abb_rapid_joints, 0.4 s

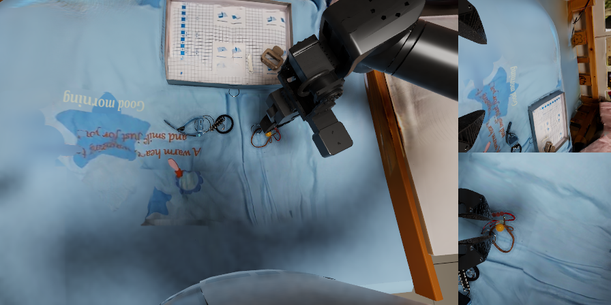R joints -59 -37 79 -90 46 -57 70, 361 -128 101, 0 1 -100, -38 93 1, 22. L joints 32 7 60 -140 2 45 -78, 268 431 280, 75 -35 -57, -40 -92 4, 92. Camera 157 41 680, 24 -9 -97, -7 -99 8
T_ROB_R: MoveAbsJ [-59.5,-37.1,79.2,-90.4,45.7,-57.4,70.0], vmax, fine, tool0;
T_ROB_R: g_MoveTo 21.9;
T_ROB_L: MoveAbsJ [32.4,7.0,59.5,-139.6,1.5,44.8,-77.9], vmax, fine, tool0;
T_ROB_L: g_MoveTo 92.4;

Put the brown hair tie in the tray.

T_ROB_R: MoveAbsJ [-58.8,-36.5,79.6,-89.0,48.5,-57.4,67.7], vmax, fine, tool0;
T_ROB_R: g_MoveTo 22.5;
